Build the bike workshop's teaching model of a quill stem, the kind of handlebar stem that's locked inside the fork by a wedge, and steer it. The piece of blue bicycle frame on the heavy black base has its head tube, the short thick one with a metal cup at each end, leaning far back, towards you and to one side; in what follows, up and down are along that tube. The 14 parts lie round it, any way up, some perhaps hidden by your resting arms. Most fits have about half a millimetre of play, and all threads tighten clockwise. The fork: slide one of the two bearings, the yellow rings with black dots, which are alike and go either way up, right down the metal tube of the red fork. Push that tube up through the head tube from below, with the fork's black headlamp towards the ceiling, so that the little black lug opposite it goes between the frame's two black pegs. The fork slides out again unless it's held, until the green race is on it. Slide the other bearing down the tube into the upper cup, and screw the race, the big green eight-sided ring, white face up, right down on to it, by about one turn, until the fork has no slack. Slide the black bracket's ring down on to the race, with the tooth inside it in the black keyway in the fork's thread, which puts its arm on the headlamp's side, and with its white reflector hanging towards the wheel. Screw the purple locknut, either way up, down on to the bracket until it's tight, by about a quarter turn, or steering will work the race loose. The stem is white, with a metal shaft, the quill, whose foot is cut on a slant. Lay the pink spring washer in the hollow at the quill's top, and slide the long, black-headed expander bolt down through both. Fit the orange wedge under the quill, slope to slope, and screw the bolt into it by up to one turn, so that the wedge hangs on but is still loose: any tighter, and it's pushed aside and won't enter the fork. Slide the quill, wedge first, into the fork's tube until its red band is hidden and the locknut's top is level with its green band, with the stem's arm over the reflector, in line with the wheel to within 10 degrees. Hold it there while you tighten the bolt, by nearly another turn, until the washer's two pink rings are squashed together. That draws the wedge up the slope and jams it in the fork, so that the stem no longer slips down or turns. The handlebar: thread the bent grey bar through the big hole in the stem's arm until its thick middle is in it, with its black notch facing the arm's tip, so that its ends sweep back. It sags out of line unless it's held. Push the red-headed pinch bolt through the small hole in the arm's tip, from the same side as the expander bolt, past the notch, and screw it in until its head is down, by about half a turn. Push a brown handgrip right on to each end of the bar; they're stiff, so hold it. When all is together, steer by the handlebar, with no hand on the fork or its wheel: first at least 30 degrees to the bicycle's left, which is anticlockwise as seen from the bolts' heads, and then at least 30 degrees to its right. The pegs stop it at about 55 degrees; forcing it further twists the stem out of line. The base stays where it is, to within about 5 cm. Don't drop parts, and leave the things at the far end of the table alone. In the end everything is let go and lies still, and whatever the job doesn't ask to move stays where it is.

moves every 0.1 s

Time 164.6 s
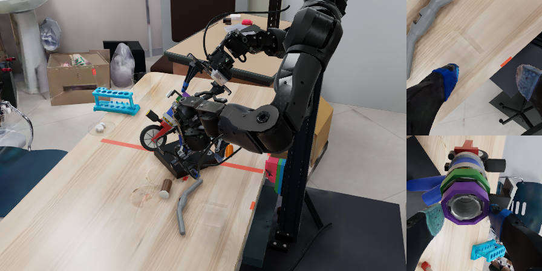C533 R489639516435564459428431506044e569616564 L503663462522595524583469547059e531602417

R499496497479518490490
R499496497482516491490
R498497497481516491490
R498497497481516492490e500501499
R498496497481516492490e499498502
